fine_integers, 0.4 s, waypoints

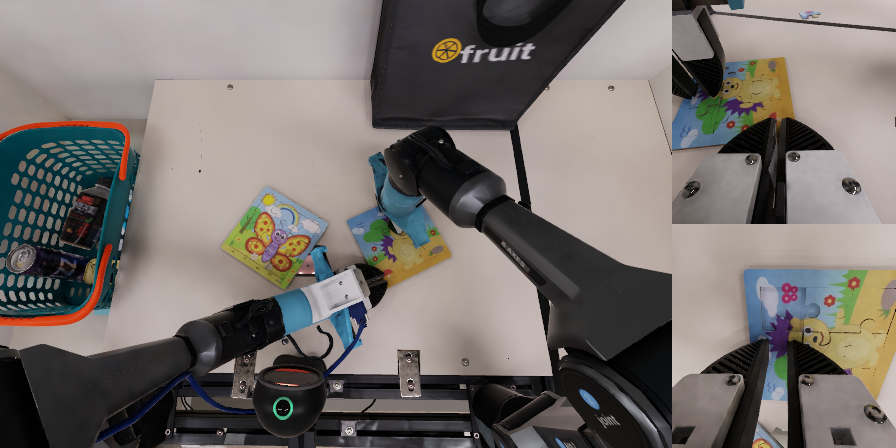R 323 -121 21, 6 -1 -100, -89 -45 -4, 16. L 201 -95 21, 32 -80 -50, -93 -36 -2, 4. Camera 143 -26 585, 28 1 -96, 1 -100 -1
32319,-12138,2061,-26597,16359,-880,1619,20141,-9454,2056,19130,-13270,11141,376

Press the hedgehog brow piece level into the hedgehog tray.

31994,-12211,2998,-26744,16439,-753,5168,19545,-8072,-510,19870,-13674,10306,340
